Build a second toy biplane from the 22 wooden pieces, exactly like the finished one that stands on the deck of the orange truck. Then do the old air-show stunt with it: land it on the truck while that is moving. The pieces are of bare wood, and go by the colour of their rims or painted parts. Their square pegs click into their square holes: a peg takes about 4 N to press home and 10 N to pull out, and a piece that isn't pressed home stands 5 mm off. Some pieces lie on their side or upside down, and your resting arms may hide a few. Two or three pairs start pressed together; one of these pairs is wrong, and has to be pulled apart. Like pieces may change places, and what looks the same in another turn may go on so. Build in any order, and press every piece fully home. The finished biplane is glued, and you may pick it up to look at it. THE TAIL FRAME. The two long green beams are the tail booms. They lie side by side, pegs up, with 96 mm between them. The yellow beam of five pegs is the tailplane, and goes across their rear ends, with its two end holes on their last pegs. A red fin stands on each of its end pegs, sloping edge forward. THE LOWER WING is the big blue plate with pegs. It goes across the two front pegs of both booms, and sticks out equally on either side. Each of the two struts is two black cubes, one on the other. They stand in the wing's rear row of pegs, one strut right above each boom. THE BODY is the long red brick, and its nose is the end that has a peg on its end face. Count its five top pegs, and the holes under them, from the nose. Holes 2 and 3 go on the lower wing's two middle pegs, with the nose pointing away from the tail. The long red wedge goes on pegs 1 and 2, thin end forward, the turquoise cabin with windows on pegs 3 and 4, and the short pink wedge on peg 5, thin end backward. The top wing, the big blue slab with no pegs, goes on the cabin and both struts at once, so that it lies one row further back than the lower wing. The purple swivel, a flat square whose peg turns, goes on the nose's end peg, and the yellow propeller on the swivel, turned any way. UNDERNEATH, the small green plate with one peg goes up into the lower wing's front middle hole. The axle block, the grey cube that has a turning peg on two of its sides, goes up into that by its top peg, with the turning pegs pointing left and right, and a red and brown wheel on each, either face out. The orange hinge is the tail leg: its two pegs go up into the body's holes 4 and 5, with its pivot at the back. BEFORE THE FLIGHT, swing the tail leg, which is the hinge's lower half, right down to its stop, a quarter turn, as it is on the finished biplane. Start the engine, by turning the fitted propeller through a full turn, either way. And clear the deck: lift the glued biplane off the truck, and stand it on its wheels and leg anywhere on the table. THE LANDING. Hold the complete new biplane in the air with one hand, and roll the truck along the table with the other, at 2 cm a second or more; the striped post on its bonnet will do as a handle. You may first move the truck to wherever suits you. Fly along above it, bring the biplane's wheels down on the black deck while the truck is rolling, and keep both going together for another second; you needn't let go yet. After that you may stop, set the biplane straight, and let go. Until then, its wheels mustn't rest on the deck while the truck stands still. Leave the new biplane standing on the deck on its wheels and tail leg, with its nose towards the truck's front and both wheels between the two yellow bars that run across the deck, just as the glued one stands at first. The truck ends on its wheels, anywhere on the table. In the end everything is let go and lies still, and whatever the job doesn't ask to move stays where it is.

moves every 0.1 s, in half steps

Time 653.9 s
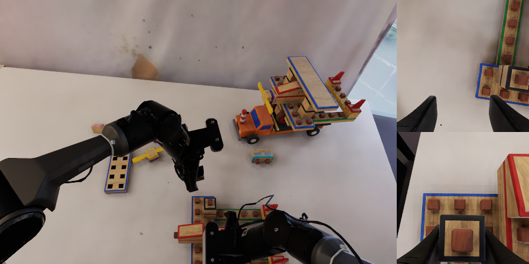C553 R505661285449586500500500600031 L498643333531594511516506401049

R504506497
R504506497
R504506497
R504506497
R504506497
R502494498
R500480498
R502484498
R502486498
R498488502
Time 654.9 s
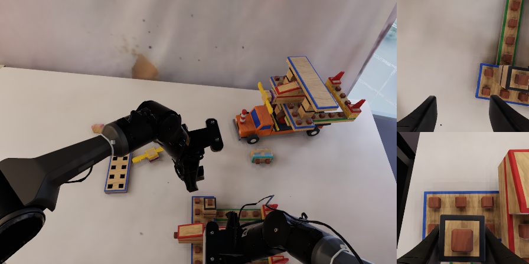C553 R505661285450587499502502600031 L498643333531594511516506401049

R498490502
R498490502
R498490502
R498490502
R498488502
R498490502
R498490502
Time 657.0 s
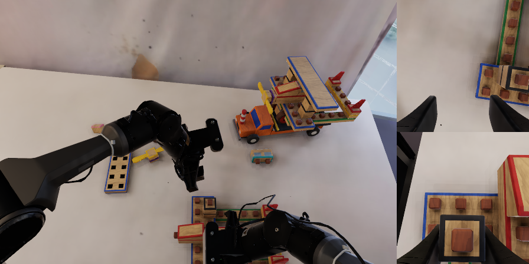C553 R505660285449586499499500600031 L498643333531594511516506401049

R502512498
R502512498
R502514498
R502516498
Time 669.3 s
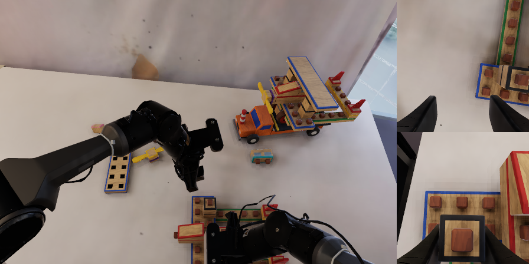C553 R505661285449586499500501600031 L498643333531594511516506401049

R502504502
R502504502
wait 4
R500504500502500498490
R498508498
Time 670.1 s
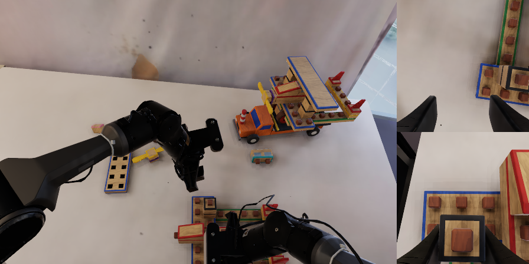C553 R505662285449586499500501600031 L498643333531594511516506401049

R501518496499500496490
R505524493
R510532486490500489490
R515540480485498482490
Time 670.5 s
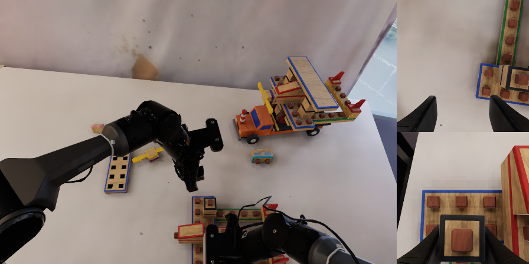C553 R505664285451587499500501600031 L498643333531594511516506401049

R517536479485498490490
R520532481486500498490
R517528479494498501490
R517528477502498500490
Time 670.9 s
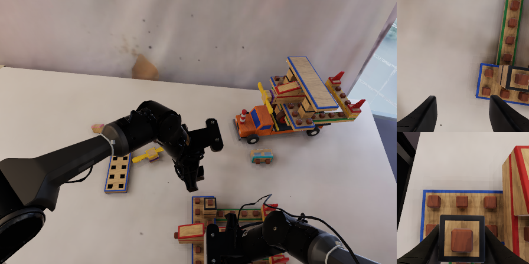C553 R505664285449586498499501600031 L498643333531594511516506401049

R515528478501500492490
R515532480498502482490
R516530482492500483490
R516528482488498489490
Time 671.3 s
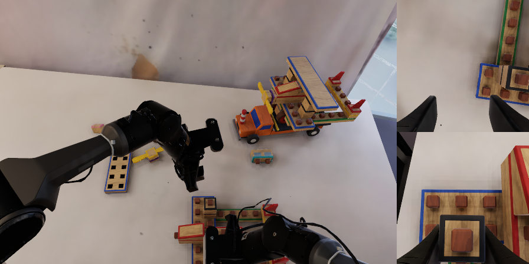C553 R505664284450587501500499600031 L498643333531594511516506401049

R507510493492500497490
R500496500496500503490
R498494502498502502490
R498498502
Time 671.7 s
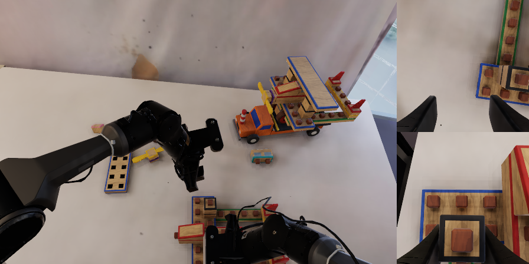C553 R505664284450587500500500600031 L498643333531594511516506401049

hold
hold
hold
hold
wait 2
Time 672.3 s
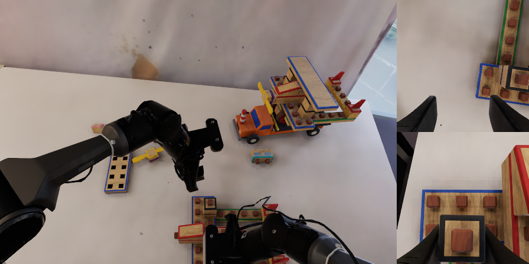C553 R505664285450587499500501600031 L498643333531594511516506401049

hold
hold
hold
R500500500502500500540
R500502498502500500540
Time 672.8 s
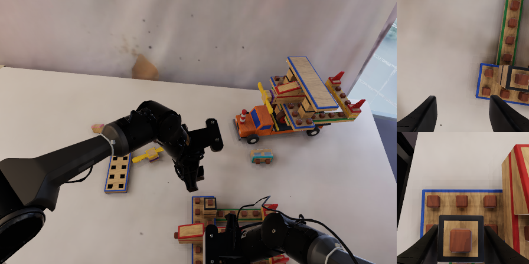C553 R505664285451587499501502600046 L498643333531594511516506401049

R510482499502500500534
R518464500504496501514
R533450506510506501500
R542442514516514502500
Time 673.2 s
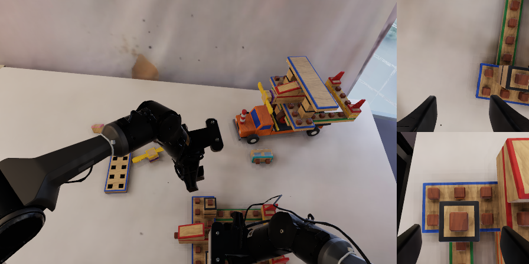C553 R508661285451587500502501600070 L498643333531594511516506401049

R546446524522524501500
R548456526525530503500
R548464526527534504500
R546464530531536506500
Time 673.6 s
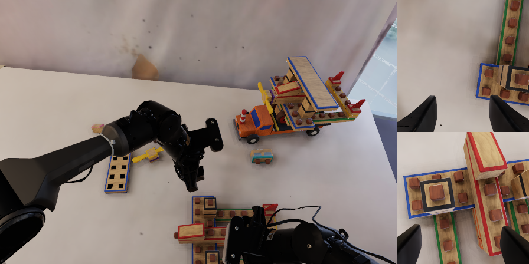C553 R516653289452585520521489597070 L498643333531594511516506401049

R545464532531538508500
R545464532531538508500
R545462530532536510500
R544460528532536512500
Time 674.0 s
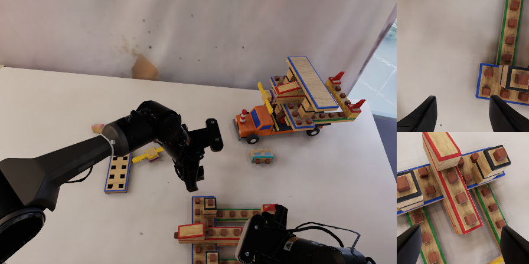C553 R523649294455579543542476588070 L498643333531594511516506401049

R544460528534536513500
R542458529532536516500
R543458532532536516500
R545456534532536516500
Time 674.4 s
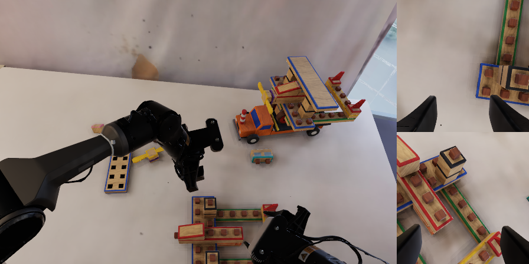C553 R530644298460567562561469573070 L498643333531594511516506401049

R546456538531536518500
R544456540529536518500
R545456546527536521500
R543456551525538523500
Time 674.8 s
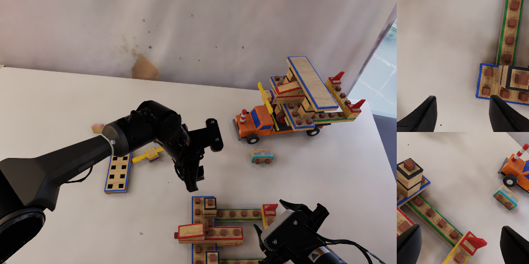C553 R537639304469555577577467555070 L498643333531594511516506401049

R543460563524540525500
R542464573520540526500
R536480584513538524500
R526490589511530521500
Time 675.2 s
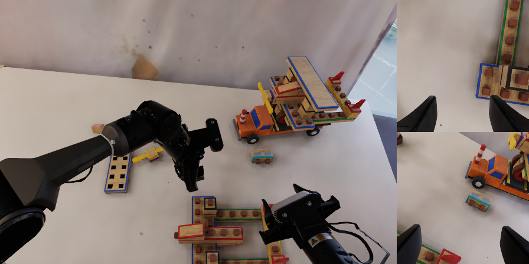C553 R543636314480547586590474535070 L498643333531594511516506401049

R518492584510524517500
R511502581508520515500
R511516579504518512500
R509520580504516512500
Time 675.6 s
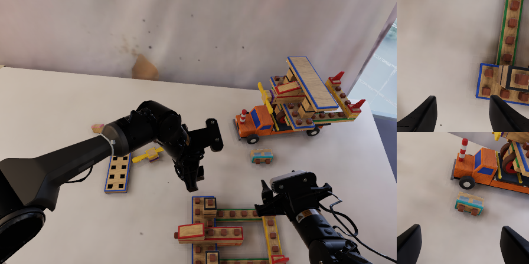C553 R545642328489548587596483522070 L498643333531594511516506401049

R507528578504514512500
R506534574504514512500
R506536572503512510500
R505540566503512510500
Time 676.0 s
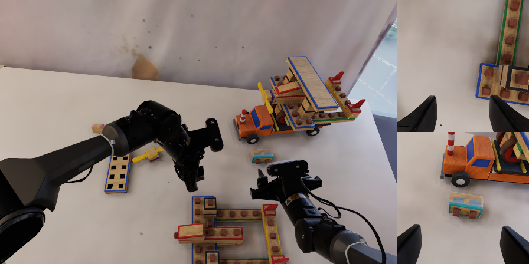C553 R547651339493551586599491513070 L498643333531594511516506401049

R505544564503510510500
R504546560503510510500
R503542554505508509500
R502534544505506507500
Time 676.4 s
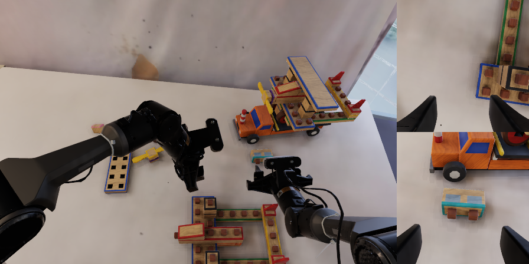C553 R548663347496553585600497507070 L498643333531594511516506401049

R503524536507504507500
R500516532507502505500
R499502524508500503500
R497496525508500501500
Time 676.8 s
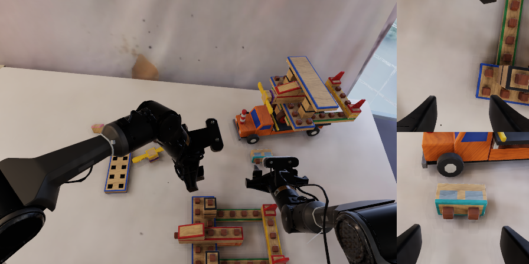C553 R548668350496554584600500504070 L498643333531594511516506401049

R497494525508498499500
R497494525508498499500
R499494524508498499500
R497492523508498499500
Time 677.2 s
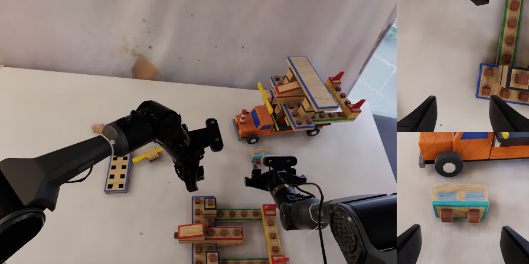C553 R548670352496554584600501504070 L498643333531594511516506401049

R497492523508498499500
R497490521508498499500
R498486516508498499500
R498482514508498499500
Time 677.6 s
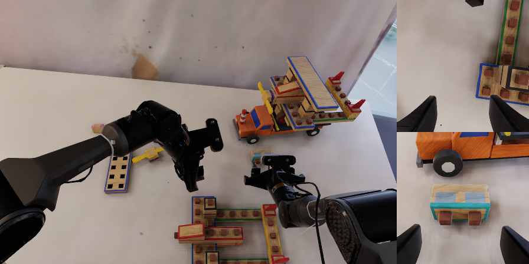C553 R548672354496554584600501504070 L498643333531594511516506401049

R498480512508498499500
R497480510508498499500
R497482510508498497500
R497482510508498497500
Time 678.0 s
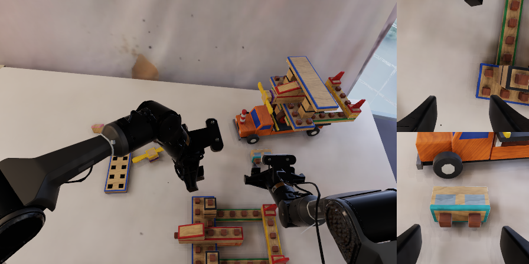C553 R548672354496553585600502504070 L498643333531594511516506401049

R497484508506498497500
R499488506
R498492502
R498492502
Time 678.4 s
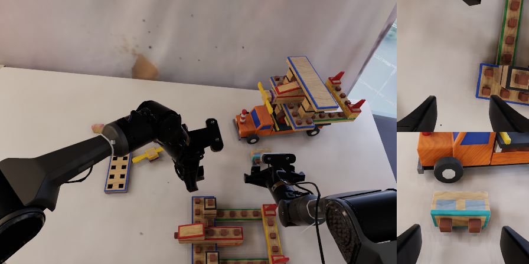C553 R548671355496552585600501504070 L498643333531594511516506401049

R498494500
R500494500
hold
hold
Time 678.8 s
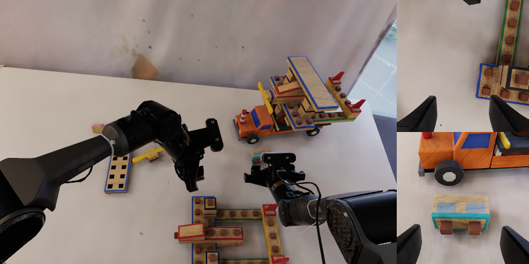C553 R548670355496551586600501505070 L498643333531594511516506401049

hold
hold
hold
R498510516500502500515
R496516531500502500515
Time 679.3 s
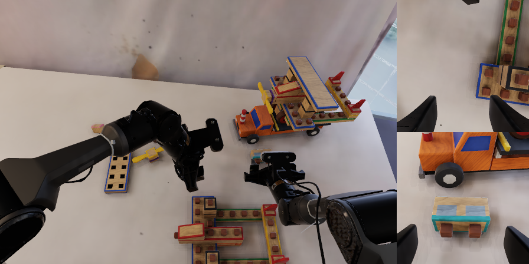C553 R548669357496550586600501504080 L498643333531594511516506401049

R498518529500502500508
R499524524
R501530520
R501530522
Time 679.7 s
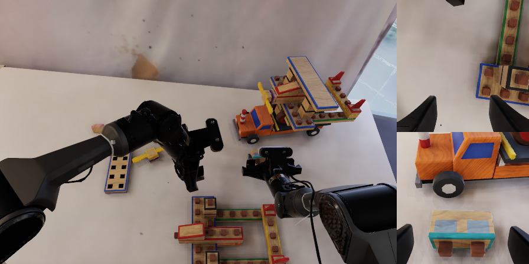C553 R548671362496549587600501504084 L498643333531594511516506401049

R500526516
R500524514
R500524512
R502524512
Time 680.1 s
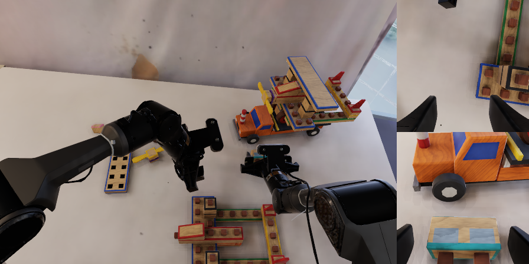C553 R547672364496549587600501504084 L498643333531594511516506401049

R502524512
R503524510
R503520506
R504518501
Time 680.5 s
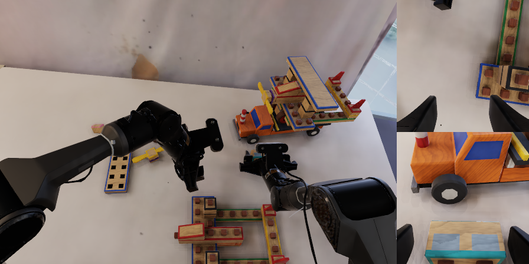C553 R547674366496549587600501504084 L498643333531594511516506401049

R506516499
R506516497
R506516497
R506516497
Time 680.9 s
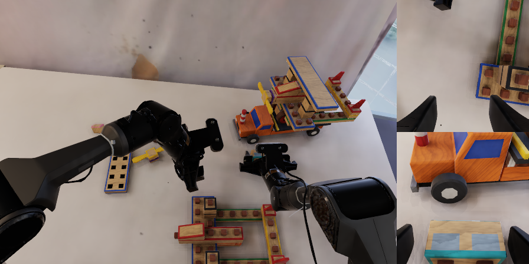C553 R547675366496550587600501504084 L498643333531594511516506401049

R506512497
R504508499
hold
hold
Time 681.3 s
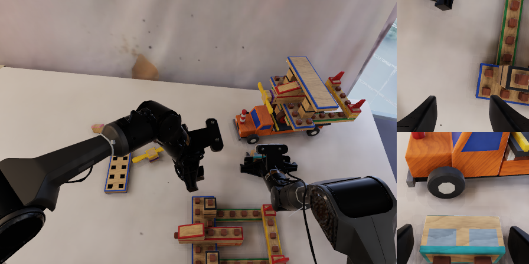C553 R547676366496551586600501504084 L498643333531594511516506401049

hold
hold
R500500500500500500460
R500500500500500500460
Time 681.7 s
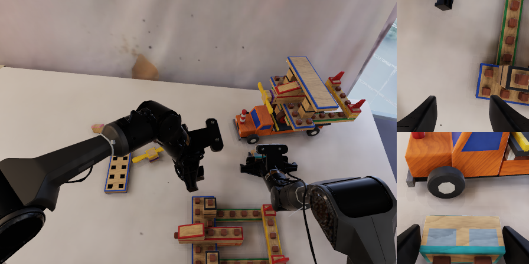C553 R547676366496551586600501504067 L498643333531594511516506401049

R500500500500500500460
R500500500500500500460
R500480500500500500460
R500458500500500500460
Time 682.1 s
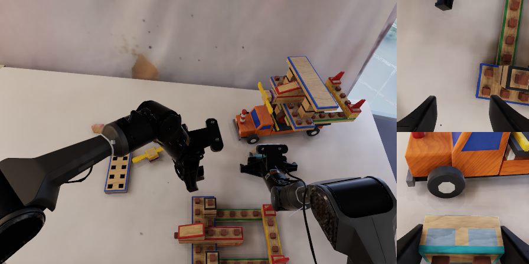C553 R547676366496551586600500504063 L498643333531594511516506401049

R496438499501492492490
R492422497504482483490
R487422496504474473490
R485430492504468467490
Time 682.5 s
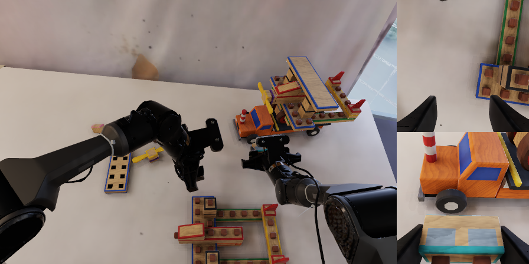C553 R546665366494551586599492512063 L498643333531594511516506401049

R484438488505466463490
R486442486505466461490
R490444485507468461490
R492448483507468461490
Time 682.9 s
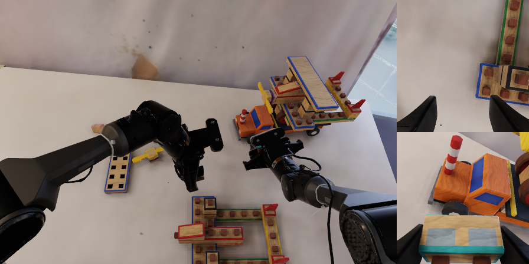C553 R545658365489551585593474527063 L498643333531594511516506401049

R496450482506470459490
R497454480506470459490
R501458478504472459490
R503462475504472459490
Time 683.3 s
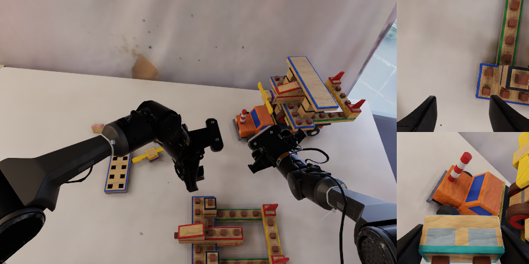C553 R545650362486552584577452542063 L498643333531594511516506401049

R504468473502472457490
R506474471502474455490
R510482470500474456490
R512486470500474456490
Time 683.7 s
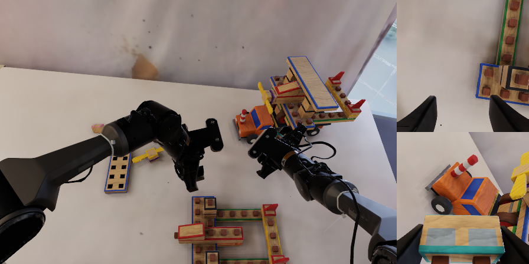C553 R546646359486555583557436552063 L498643333531594511516506401049

R516492468498476458490
R516498468496476456490
R519504465496476456490
R521508465494478456490
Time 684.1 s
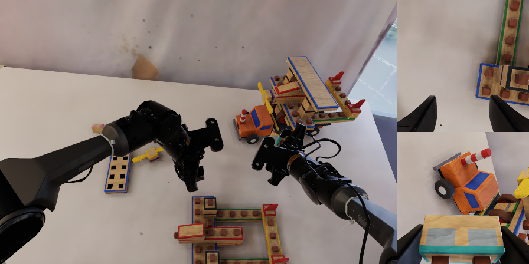C553 R549646354489559580534427559063 L498643333531594511516506401049

R523512463492478457490
R525514462490478455490
R527518462488478457490
R529522460488478457490
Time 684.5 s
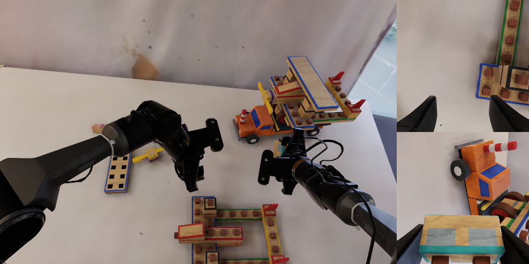C553 R553649349494566575508425566063 L498643333531594511516506401049

R531526459486478457490
R531530457486476457490
R532532457484476458490
R534534455482476460490
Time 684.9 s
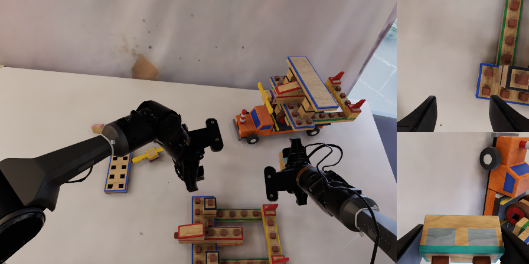C553 R557653344499572570486431571063 L498643333531594511516506401049

R536534453480478460490
R536536451480478460490
R538536450478478461490
R537536448478478461490
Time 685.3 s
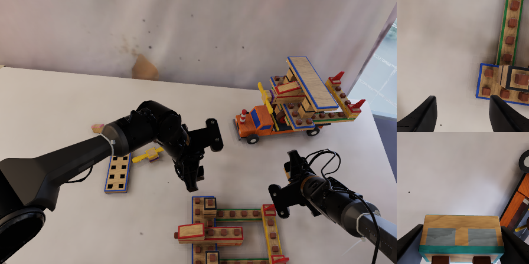C553 R563659337507578562463444575063 L498643333531594511516506401049

R539534448477476463490
R539534448477476463490
R541532448477474463490
R541532448475478463490
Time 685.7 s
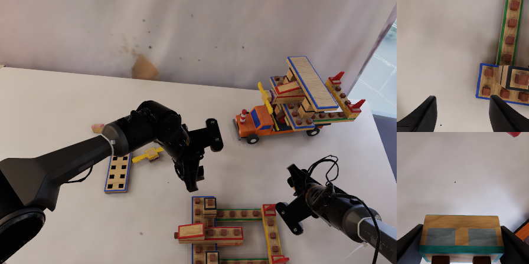C553 R569665329516584552442465574063 L498643333531594511516506401049

R543532448475476463490
R545532447475474463490
R544534450475476465490
R540532454475480467490
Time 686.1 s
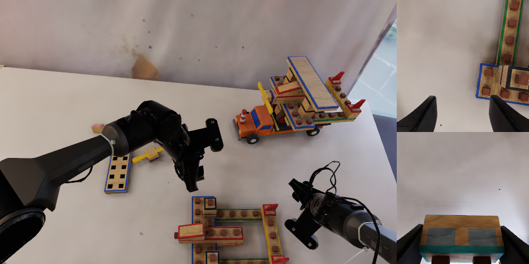C553 R575669322525586545428485568063 L498643333531594511516506401049

R535528461480484472490
R524526470485488480490
R517528477490492487490
R512526484493496493490
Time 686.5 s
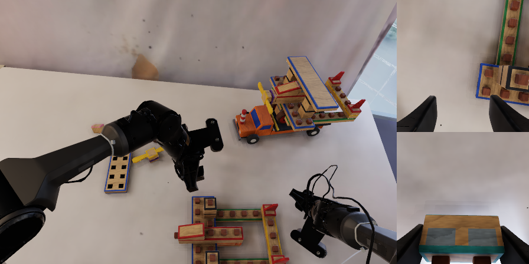C553 R579672319530586542422497563063 L498643333531594511516506401049

R508524485495498495490
R504524487
R500524488
R497524490498498500490
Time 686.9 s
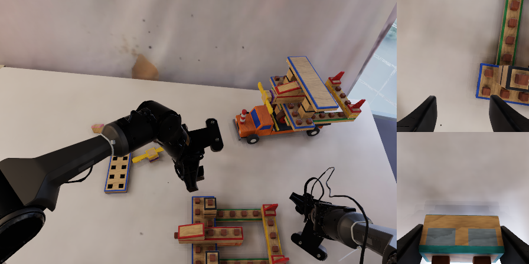C553 R580675318531586541422499562063 L498643333531594511516506401049

R497518490
R497512492
R497508490
R499508490
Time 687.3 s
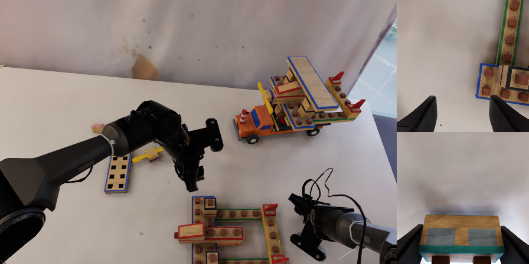C553 R579677318531586541421499562063 L498643333531594511516506401049

R499508490
R499508490
R499506492
R499504496
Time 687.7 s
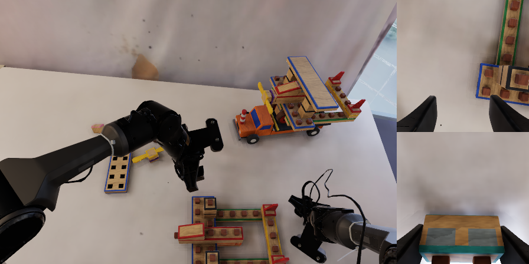C553 R579677317531586540421499562063 L498643333531594511516506401049

hold
hold
hold
R500500500500500500519
